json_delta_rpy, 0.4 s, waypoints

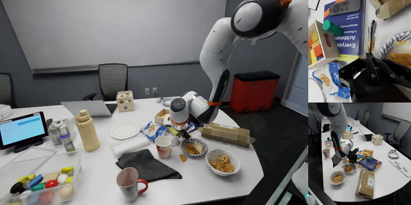R 569 56 44, 32 -40 -86, -93 3 -37, 7. Camera 18 590 630, 77 -48 -42, -56 -83 -7

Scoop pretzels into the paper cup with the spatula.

{"arm": {"position": {"x": -1.5, "y": 7.1, "z": -3.0}, "rotation": {"roll": 1.1, "pitch": -0.8, "yaw": 1.5}, "grip": 0.00}}
